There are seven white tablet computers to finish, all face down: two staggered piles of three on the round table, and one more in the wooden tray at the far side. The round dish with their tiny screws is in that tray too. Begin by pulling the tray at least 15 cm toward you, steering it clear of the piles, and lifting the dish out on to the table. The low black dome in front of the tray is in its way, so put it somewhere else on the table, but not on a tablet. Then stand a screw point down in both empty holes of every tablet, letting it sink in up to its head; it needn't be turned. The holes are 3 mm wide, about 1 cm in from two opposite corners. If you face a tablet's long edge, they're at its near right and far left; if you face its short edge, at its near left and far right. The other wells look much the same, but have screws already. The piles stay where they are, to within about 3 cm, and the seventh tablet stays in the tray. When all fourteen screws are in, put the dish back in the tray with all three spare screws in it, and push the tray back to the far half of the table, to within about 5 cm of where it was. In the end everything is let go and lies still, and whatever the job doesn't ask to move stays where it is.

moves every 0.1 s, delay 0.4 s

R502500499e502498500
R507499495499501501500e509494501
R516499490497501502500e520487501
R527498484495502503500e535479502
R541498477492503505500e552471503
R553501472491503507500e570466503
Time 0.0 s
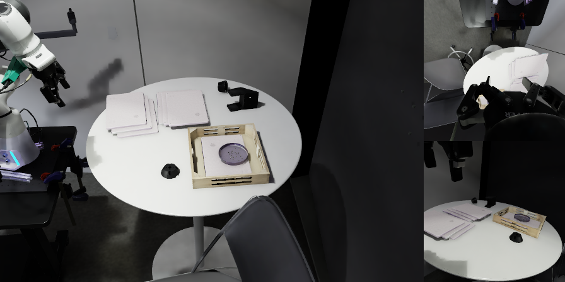C540 R376678517524595518493483598088e249621548

R564506467489504508500e586464502
R574514465489503510500e599466501
R582522465489502510500e609472498
R588532467490501511500e616480494
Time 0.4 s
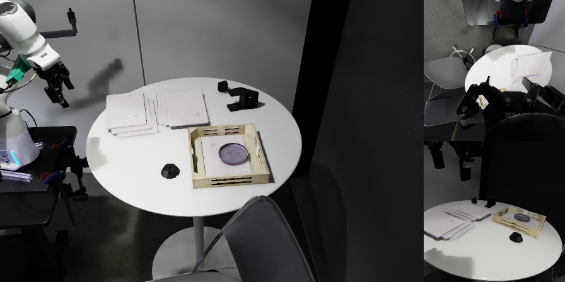C540 R382677515523596515494486599088e255618548

R592542469491500510500e620491490
R594552473493499510500e621502486
R593561477495499509500e618513482
R590568481497498508500e612524478
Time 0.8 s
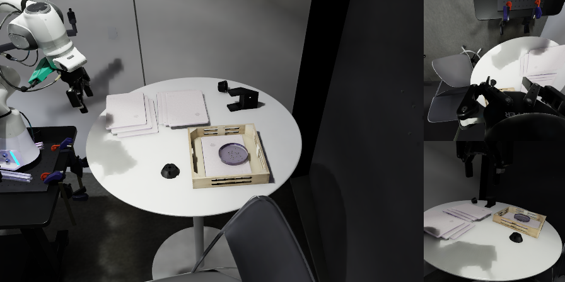C540 R400681509517598505496496600088e277610548

R584573485499498506500e604532476
R577574489501498505500e593538476
R568572492502498504500e582541477
R559566495503499503500e569542478
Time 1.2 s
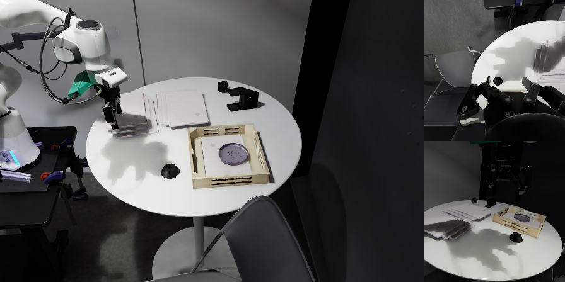C540 R423696504508600497494503600088e307609545

R550556497503499501500e556539480
R541544498503500500500e543533483
R530528498e529524487
R521512497e517515491
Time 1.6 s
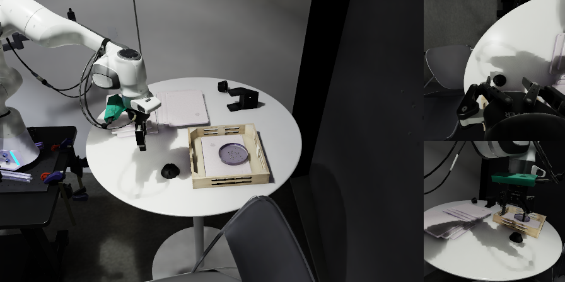C540 R442719502501600497490503599088e332618540

R515502497
R511496497
R509496498
R507497499
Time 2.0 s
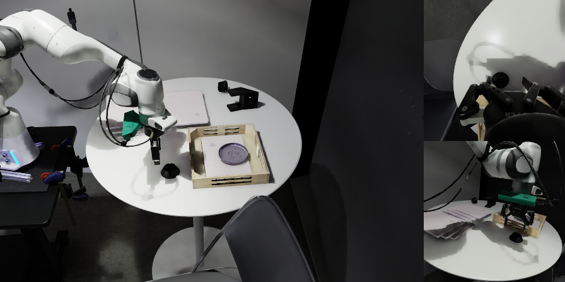C540 R451734503499600498488502599088e344626537

R506498499
R505499499
R503500499
R502501500
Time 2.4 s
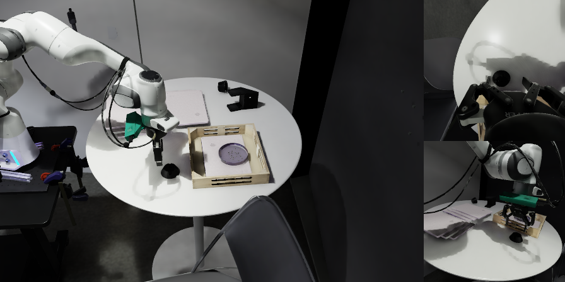C540 R453734502500600498488502599088e345627536

hold
hold
hold
hold
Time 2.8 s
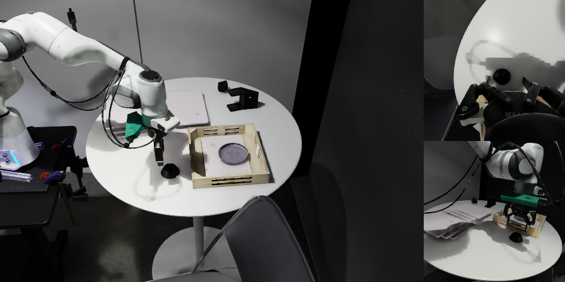C540 R454734502501600499489501599088e346628535

R498499500
R498499500
R498499500
R498499500
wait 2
R502502500
R505505500
R511514499
R518521499
R520528499
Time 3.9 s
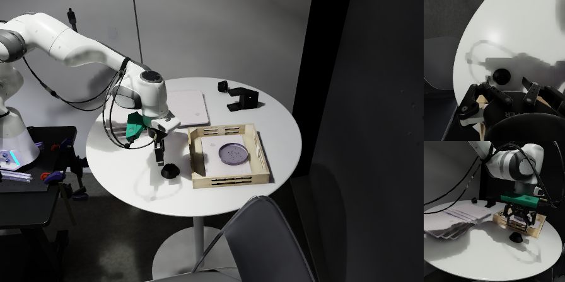C540 R455734502500600500490500599088e346628535

R521532499
R518532499
R515530499
R512526499
R510522499
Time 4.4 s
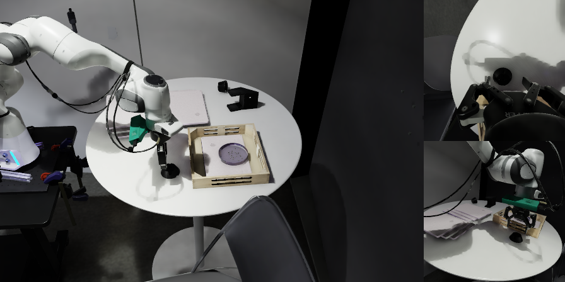C540 R457738502499600500490500599088e349631534

R509516500
R509513500
R509509500
R508507500
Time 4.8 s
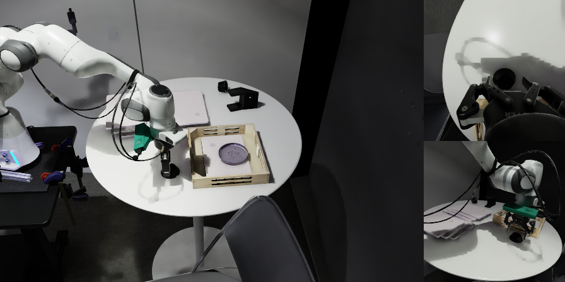C540 R459747501498600501490499599088e353636533

R508505500
R508504501
R508504501
R508504501
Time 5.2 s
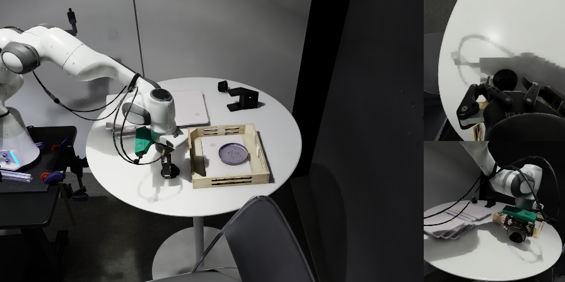C540 R459750501498600501490499599088e355637533

R506504501499500498460
R504503500499500499460
R501501499500500500460
R500500499500500500460
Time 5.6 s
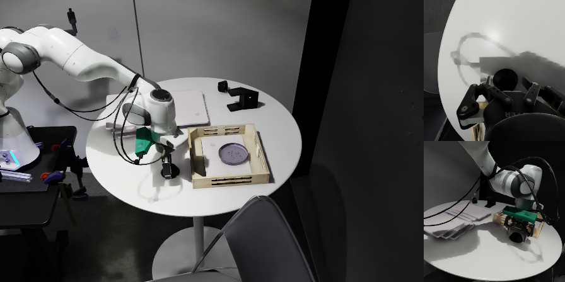C540 R460750501499600500490499599088e355638533

R499500499500500500460
R499500499500500500460
R499500499500500500460
hold
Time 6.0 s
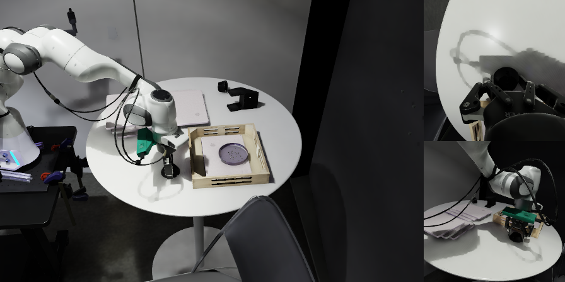C540 R461751502501600500490500599072e355638533

hold
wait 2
R499498500
R499497501
R500491501
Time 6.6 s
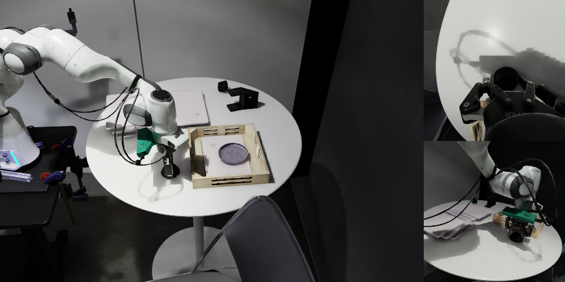C540 R461751501501600500490500599072e355638533

R500485501
R499473501
R498463502
R495454503
R493450504
R492457504
